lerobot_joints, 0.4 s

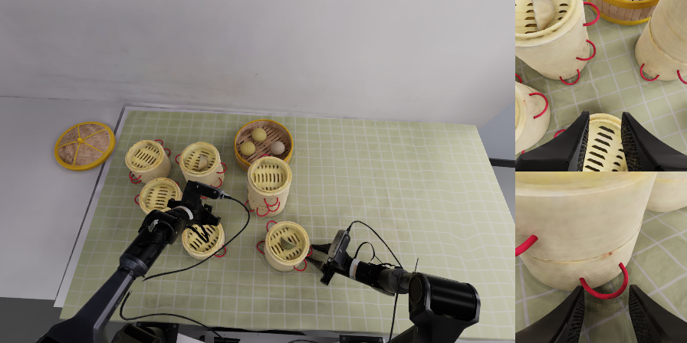R joints -10 109 -23 -77 -57 9, 268 -154 21, 37 78 -51, 90 -43 0, 37. L joints -21 79 -59 0 39 -1, 344 180 174, 52 -18 -83, -32 -95 1, 28. Camera 76 19 926, 46 2 -89, 7 -100 1
{"right_j1.pos": -9.8, "right_j2.pos": 109.4, "right_j3.pos": -22.8, "right_j4.pos": -77.4, "right_j5.pos": -57.1, "right_j6.pos": 8.7, "right_grip.pos": 38, "left_j1.pos": -20.6, "left_j2.pos": 79.5, "left_j3.pos": -59.2, "left_j4.pos": 0.4, "left_j5.pos": 39.3, "left_j6.pos": -1.4, "left_grip.pos": 28}

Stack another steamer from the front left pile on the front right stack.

{"right_j1.pos": -9.8, "right_j2.pos": 109.4, "right_j3.pos": -22.8, "right_j4.pos": -77.4, "right_j5.pos": -57.1, "right_j6.pos": 8.8, "right_grip.pos": 0, "left_j1.pos": -4.1, "left_j2.pos": 83.9, "left_j3.pos": -62.5, "left_j4.pos": -1.4, "left_j5.pos": 39.6, "left_j6.pos": 1.6, "left_grip.pos": 29}
